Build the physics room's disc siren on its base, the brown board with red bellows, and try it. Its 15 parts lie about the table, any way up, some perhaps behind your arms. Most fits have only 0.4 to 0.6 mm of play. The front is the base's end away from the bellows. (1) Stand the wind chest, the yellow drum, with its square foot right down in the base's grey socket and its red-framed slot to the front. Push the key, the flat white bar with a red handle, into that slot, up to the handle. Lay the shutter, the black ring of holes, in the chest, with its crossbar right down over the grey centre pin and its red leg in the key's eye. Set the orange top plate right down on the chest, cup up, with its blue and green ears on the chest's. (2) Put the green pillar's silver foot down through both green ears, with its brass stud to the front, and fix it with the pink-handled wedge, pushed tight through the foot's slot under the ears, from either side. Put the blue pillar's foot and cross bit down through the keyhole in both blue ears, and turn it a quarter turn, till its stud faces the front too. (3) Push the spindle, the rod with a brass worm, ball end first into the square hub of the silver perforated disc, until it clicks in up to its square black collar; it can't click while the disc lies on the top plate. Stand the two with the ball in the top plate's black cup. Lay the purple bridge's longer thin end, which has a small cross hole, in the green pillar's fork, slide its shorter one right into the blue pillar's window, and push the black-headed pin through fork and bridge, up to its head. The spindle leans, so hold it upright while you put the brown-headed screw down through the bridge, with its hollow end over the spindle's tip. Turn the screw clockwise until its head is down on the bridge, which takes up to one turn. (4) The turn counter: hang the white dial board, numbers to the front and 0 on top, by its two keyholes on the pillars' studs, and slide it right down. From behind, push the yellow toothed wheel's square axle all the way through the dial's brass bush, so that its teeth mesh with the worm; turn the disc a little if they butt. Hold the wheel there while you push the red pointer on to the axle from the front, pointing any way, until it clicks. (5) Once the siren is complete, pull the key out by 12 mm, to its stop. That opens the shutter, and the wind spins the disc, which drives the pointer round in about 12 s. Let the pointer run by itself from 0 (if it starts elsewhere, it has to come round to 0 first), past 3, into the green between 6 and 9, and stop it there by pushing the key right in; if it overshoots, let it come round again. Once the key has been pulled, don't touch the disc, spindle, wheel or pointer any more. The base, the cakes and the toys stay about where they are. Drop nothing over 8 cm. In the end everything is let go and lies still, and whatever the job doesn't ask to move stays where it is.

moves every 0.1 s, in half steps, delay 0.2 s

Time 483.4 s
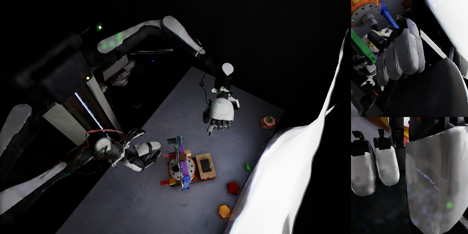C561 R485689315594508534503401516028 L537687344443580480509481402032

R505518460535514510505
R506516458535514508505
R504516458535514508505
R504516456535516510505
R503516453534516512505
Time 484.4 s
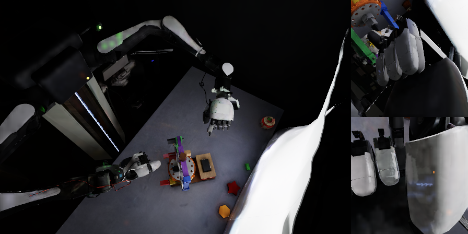C561 R484697302597509523520416449029 L537687344443580480509481402032

R498522463534512514500
R498522463534512514500
R497526469534510514500
R496528472534508514500
R498534475533508516500
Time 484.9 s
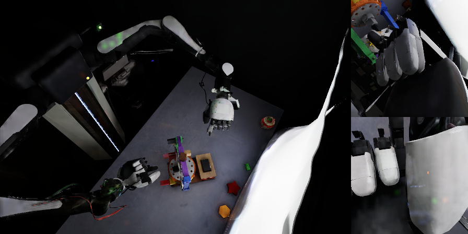C561 R483700296598513518522436426029 L537687344443580480509481402032

R499536477533508516500
R500540482534508514500
R500542484536508514500
R499548487536508514500
R500548490532506513500
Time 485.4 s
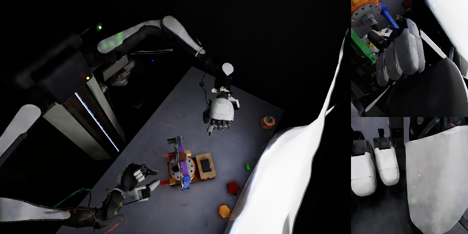C561 R482707291597519515521465409029 L537687344443580480509481402032

R501536496521502509500
R503528497517502506500
R503524497517504506500
R501526496515502506500
R500522498513502505500
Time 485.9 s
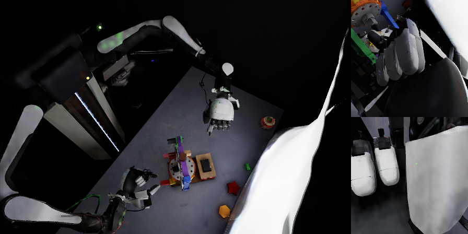C561 R482715289596523515519486403029 L537687344443580480509481402032

R502516498510502502500
R502514498510502502500
R502516498509502504500
R502518498511502505500
R502514498507502504500
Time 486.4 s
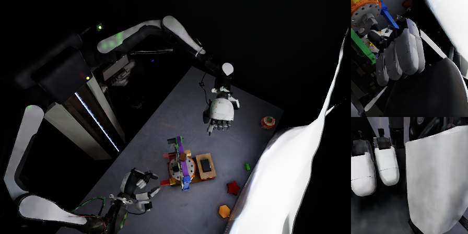C561 R482719289595525516518495402029 L537687344443580480509481402032

R502508498
hold
hold
hold
R514504501
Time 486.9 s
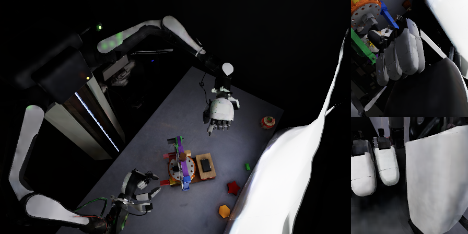C561 R482721289595526516517499402029 L537687344443580480509481402032

R526506504
R529506507500498498500
R519502504
R516504504
R516504504
R518502504
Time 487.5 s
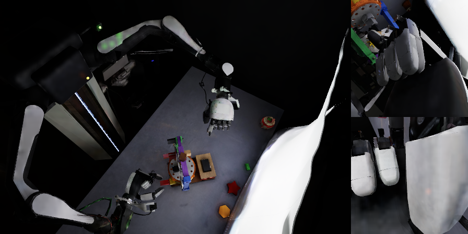C561 R487722289595526517518499402029 L537687344443580480509481402032

R516502504
R516504504
R516504504
R512502503
R505500503
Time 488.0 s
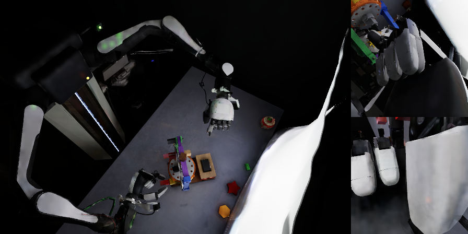C561 R490723290595526517518499402029 L537687344443580480509481402032

R502498500500500498469
R502498500500500498469
R500500500500500500481
R500500500500500500487
R500500500500500500487
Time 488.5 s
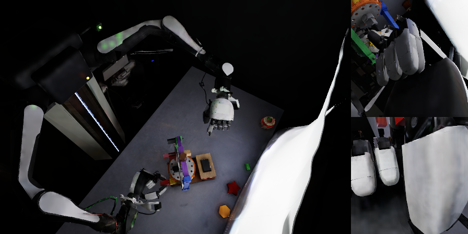C561 R491723290595526517518499402017 L537687344443580480509481402032

R500500500500500500487
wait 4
R508496502
R514494503
R514494503
R510496502
R502496502
R493498503
R494500499
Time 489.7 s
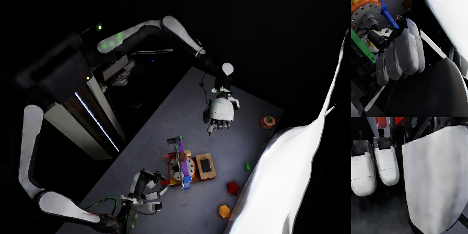C561 R491723290595526518519499402017 L537687344443580480509481402032

R490500498
R486498497
R486498497
R484498496
R484500496
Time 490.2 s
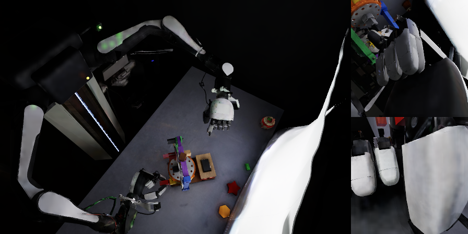C561 R489723290595526517518499402017 L537687344443580480509481402032

R486500497
R492500498
R497498497
R497498497
hold
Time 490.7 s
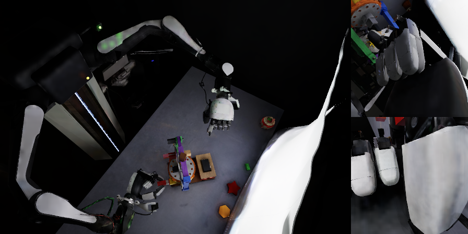C561 R488723290595525517517499402017 L537687344443580480509481402032

hold
hold
hold
hold
hold
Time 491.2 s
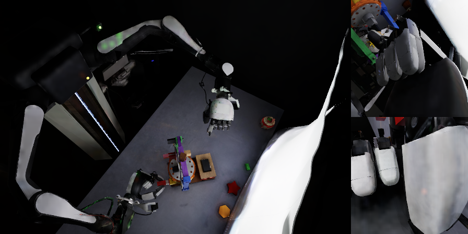C561 R487723290595526517517499402017 L537687344443580480509481402032

hold
hold
hold
hold
hold
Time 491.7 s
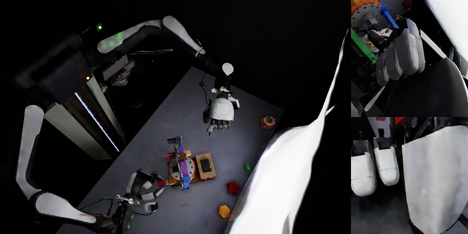C561 R487723290595526517517499402017 L537687344443580480509481402032

hold
hold
hold
hold
hold
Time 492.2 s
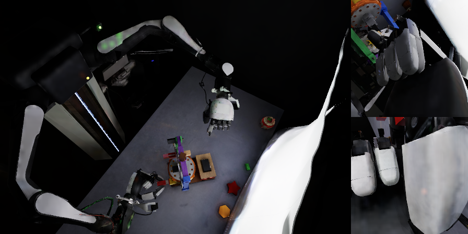C561 R487723290595526517517499402017 L537687344443580480509481402032

hold
hold
hold
hold
hold
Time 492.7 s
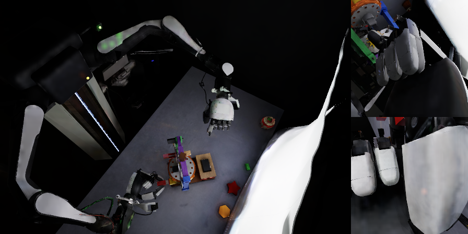C561 R487723290595526517517499402017 L537687344443580480509481402032

hold
hold
hold
hold
hold
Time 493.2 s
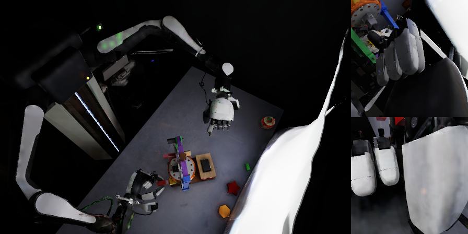C561 R487723290595526517517500402017 L537687344443580480509481402032

hold
hold
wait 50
R516498504
R529496507
R535494508
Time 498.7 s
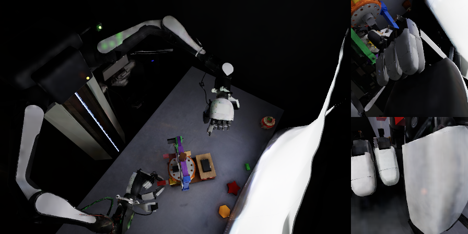C561 R487723289595526517518500402016 L537687344443580480509481402032

R531494509
R532494512
R532492512
R534490512
R528490511
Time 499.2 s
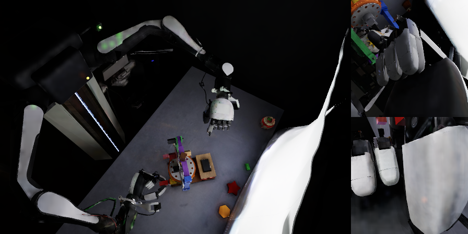C561 R490723290594528519520499402016 L537687344443580480509481402033

R526492510501504494490
R526492510501504494490
R521494509503504497490
R511496507503504497490
R507498506503504497490
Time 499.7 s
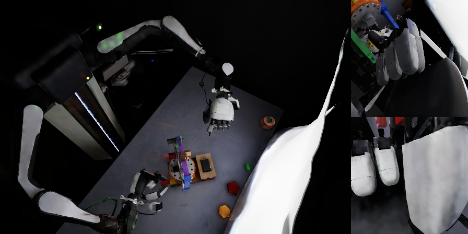C561 R491723290594527519520498402016 L537687344443580480509481402033

R507500504
R509500504
R509498504
R509498506
R509498504
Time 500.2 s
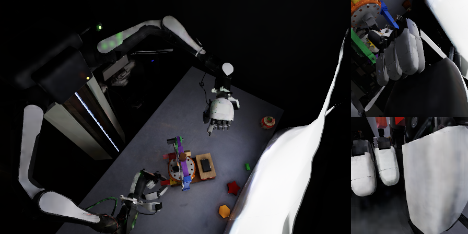C561 R491723290595526518519499402016 L537687344443580480509481402033

R509498504
R508498502
R507498504
R507498504
R505498503
R505498503
R505498503
R506498501
R505498503
R505498503
R505498503
R505498503
R505498503
R505498503
R505498503500502498522
R505498503500502500522
R505498503500502500519
R491504502500496502511
R485510494497496503508
R489508495499498504507
R495504495500500502506
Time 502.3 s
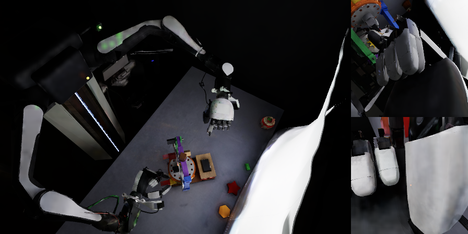C561 R493722291595524517518499402027 L537687344443580480509481402033

R497500495500500500505
R481496494500500500505
R465494490500500500505
R453488489500500502505
R453486491500500502505
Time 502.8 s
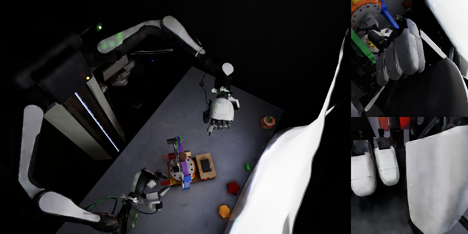C561 R490722290595525517517499402028 L537687344443580480509481402033

R461482491500500500505
R475488494500500500505
R477484495500500500505
R474476496500500500505
R474476496500500500505
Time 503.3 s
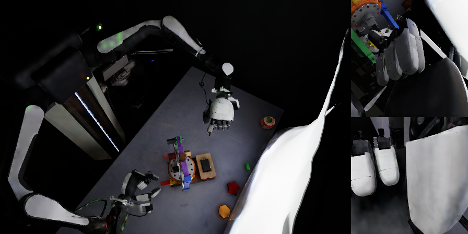C561 R481718288595525517518499402029 L537687344443580480509481402033

R477478495
R486488497
R494496499
hold
hold
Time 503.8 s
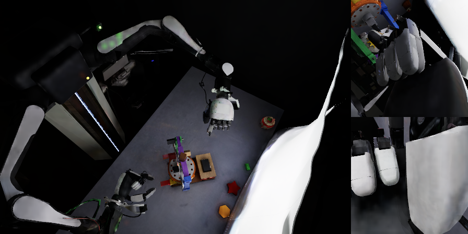C561 R478715287595525517518498402029 L537687344443580480509481402033

hold
R501506521500498498469
R503514540501498496469
R504522564499498494481
R502528579500498492500
R502528580501496494500
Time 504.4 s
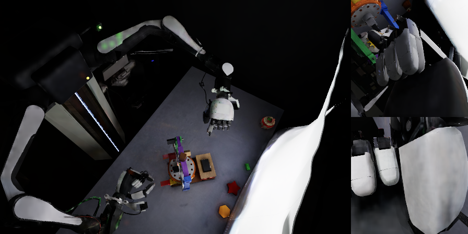C561 R479717292596522516518496402000 L537687344443580480509481402033

R502530580501496494500
R502528579500496492500
R502528572499498494500
R501522558
R504518546500498498500
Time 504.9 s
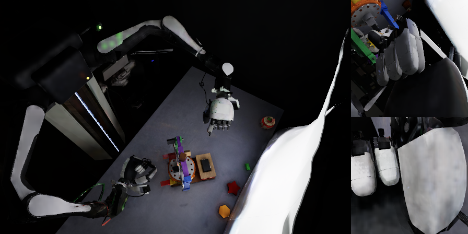C561 R479724310597515518519493402000 L537687344443580480509481402033

R506512538501498496500
R509510533
R507510530501500496500
R505508524
R509504514
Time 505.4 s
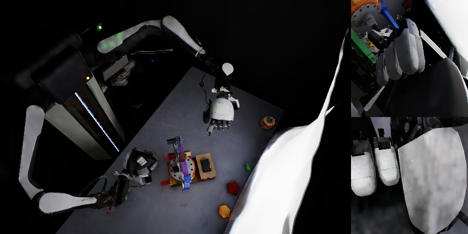C561 R480726318597512519520493402000 L537687344443580480509481402033

R515502507
R518500504
R519498504
R513500505
R509500504
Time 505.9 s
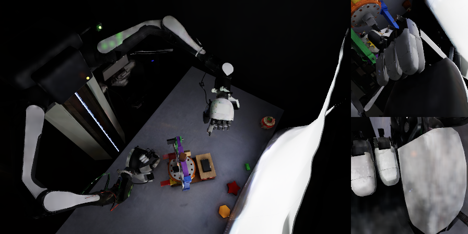C561 R483727319597512519520493402000 L537687344443580480509481402033

R503500503
hold
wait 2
R508498502
R512500503
R514500503
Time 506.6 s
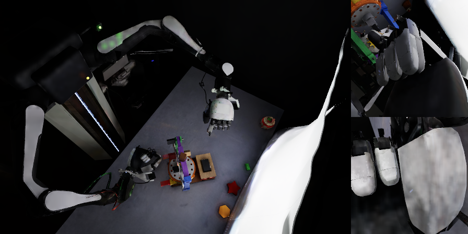C561 R484727320597512519520493402000 L537687344443580480509481402033

R514500503
R514498503
R514494503498500500500
R514490501
R515488499
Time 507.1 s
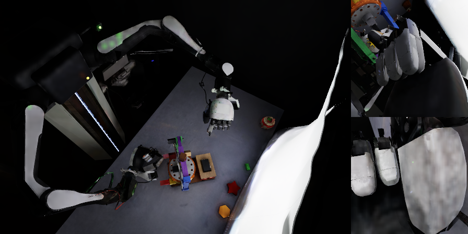C561 R486727321597512520521493403000 L537687344443580480509481402033

R516486500
R518484500
R521482499
R523480499
R522480501
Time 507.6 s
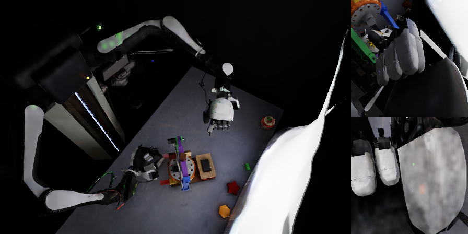C561 R487726321597514521522492403000 L537687344443580480509481402033

R522482501503504495500
R522482501503504495500
R520482501503504495500
R520480501503504495500
R522482503503504495500
R522482501503504495500
R520482501503504497500
R520480503503504497500
R522480501503504495500
R522482501503504495500
R520482501503502495500
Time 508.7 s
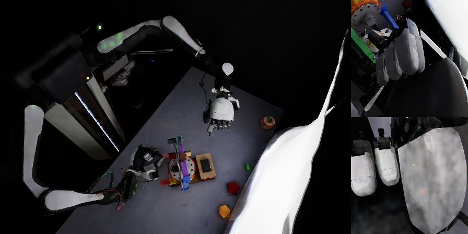C561 R487726321597515521522491403000 L537687344443580480509481402033

R520482503503504495500
R520482503503504497500
R520482503503504497500
R503488497503504497500
R489492493503504495500
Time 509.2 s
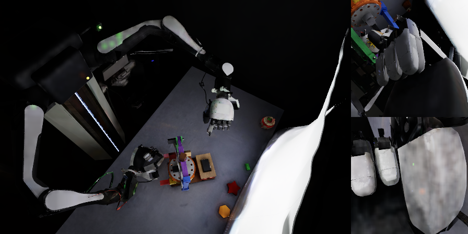C561 R487726321597514521522491403000 L537687344443580480509481402033

R487494493
R479498493
R471506493
R467510492
R471510493
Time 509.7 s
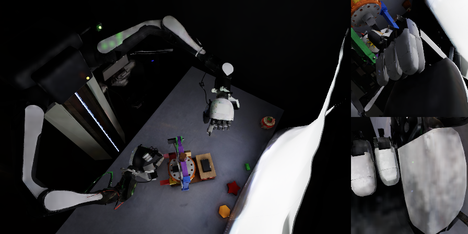C561 R485724320598510518519492402000 L537687344443580480509481402033

R477508495
R478506497
R476506497
R474506496
R477508495
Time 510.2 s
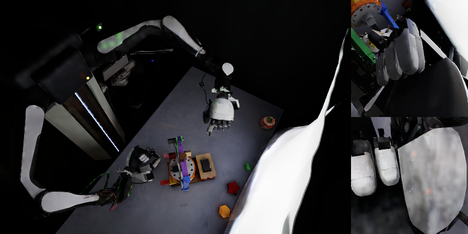C561 R482725319598510519519492402000 L537687344443580480509481402033

R482508496
R488508497
R490506500
R490506500
R492504500
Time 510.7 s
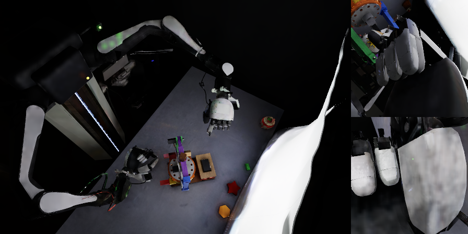C561 R480725319598511519519492402000 L537687344443580480509481402033

R494502499
hold
hold
hold
hold
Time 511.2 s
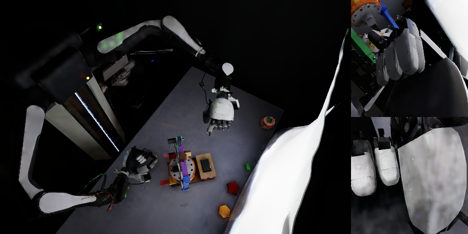C561 R479725319598511519520492402002 L537687344443580480509481402033

R484488498500500500540
R469474493500500502540
R459464491500500502537
R460460487500500500523
R468468488500500500515
R476476490500500500510
R487486495500502500507
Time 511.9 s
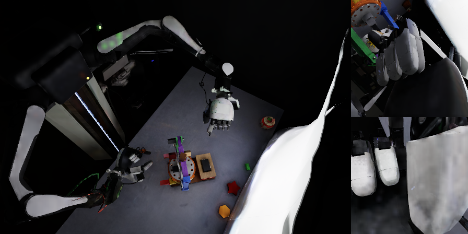C561 R470718317597512520521492403034 L537687344443580480509481402033

R495494497500502500506
R500498500500500500506
R500500500500500500506
R502500498500500500505
R502500498500500500505
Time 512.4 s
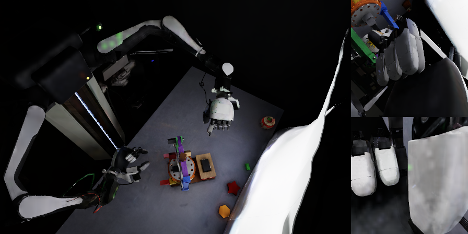C561 R469717317597512520520492402036 L537687344443580480509481402033

R502500498498500500505
R500500500500500500505
R500500500500500500505
R500500500500500500505
R500500500500500500505
R500500500500500500505
R500500500500500500505
R500500500500500500505
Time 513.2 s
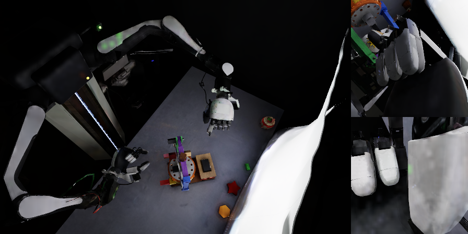C561 R469717317597512519520492402036 L537687344443580480509481402033

R500500500500500500505
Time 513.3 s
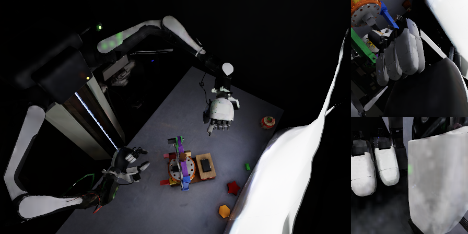C561 R469717317597512519520492402036 L537687344443580480509481402033

done
